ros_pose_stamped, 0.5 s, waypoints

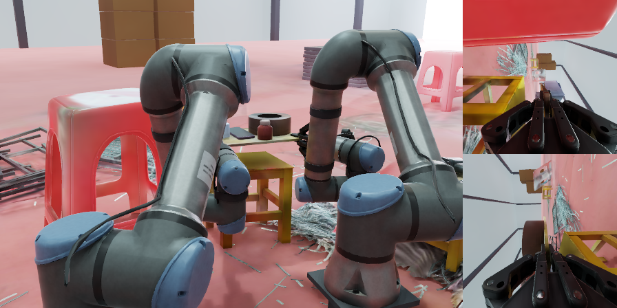R 598 -419 357, 96 29 -1, -2 0 -100, 9. L 595 -139 358, 99 -12 0, 0 0 100, 9. Camera -659 247 730, 90 -32 -29, -33 -94 0
right_pose: {position: {x: 0.5976, y: -0.4194, z: 0.3571}, orientation: {x: -0.571, y: 0.426, z: -0.416, w: 0.565}}
right_gripper: {position: 0.0093}
left_pose: {position: {x: 0.5952, y: -0.1386, z: 0.3576}, orientation: {x: 0.530, y: 0.468, z: 0.468, w: 0.530}}
left_gripper: {position: 0.0093}

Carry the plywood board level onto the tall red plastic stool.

right_pose: {position: {x: 0.5939, y: -0.3147, z: 0.5178}, orientation: {x: -0.566, y: 0.427, z: -0.423, w: 0.564}}
right_gripper: {position: 0.0000}
left_pose: {position: {x: 0.5968, y: -0.0337, z: 0.5173}, orientation: {x: 0.530, y: 0.464, z: 0.466, w: 0.536}}
left_gripper: {position: 0.0000}
